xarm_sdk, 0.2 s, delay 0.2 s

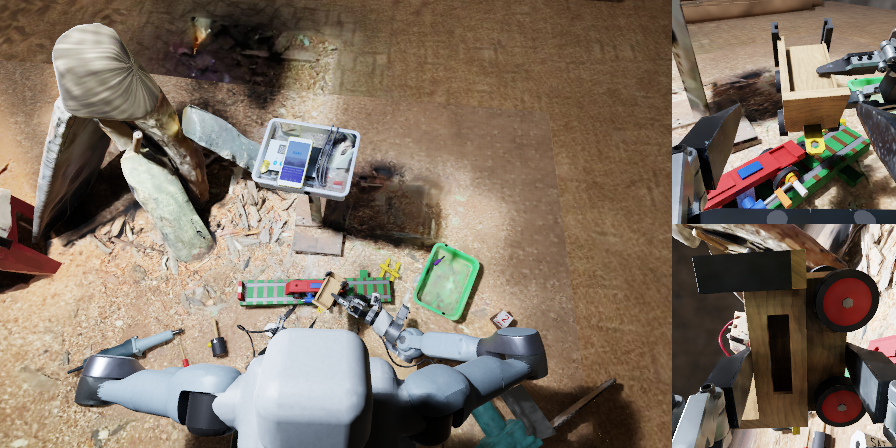R 325 -21 272, 52 85 -5, 32 -25 -91, 57. L 251 74 315, 81 -56 -17, -57 -82 0, 74. Camera 25 -30 1568, 40 1 -92, 3 -100 0
right.set_servo_cartesian([325.1, -20.9, 272.3, -93.4, -23.9, -30.0])
right.set_gripper_position(477)
left.set_servo_cartesian([251.3, 73.7, 315.4, 179.6, -80.0, -34.5])
left.set_gripper_position(619)

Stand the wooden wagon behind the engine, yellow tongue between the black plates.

right.set_servo_cartesian([327.8, -7.0, 283.6, -90.9, -20.8, -33.8])
right.set_gripper_position(129)
left.set_servo_cartesian([251.7, 73.6, 315.5, 180.4, -80.0, -35.3])
left.set_gripper_position(628)
